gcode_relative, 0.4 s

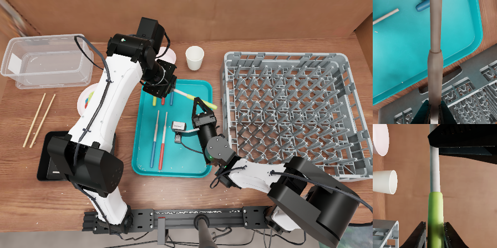R 350 -4 207, 97 23 4, -5 5 100, 13. L 400 78 212, 14 -34 -93, 84 -46 29, 8. Camera 70 35 793, 33 0 -94, -2 -100 -1

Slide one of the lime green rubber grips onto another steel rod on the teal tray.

T1 G91 G1 X-0.8 Y0.6 Z0.0 A0.0 B0.0 C0.0 S0.0
T2 G91 G1 X0.2 Y0.2 Z0.4 A0.0 B0.0 C0.0 S0.0
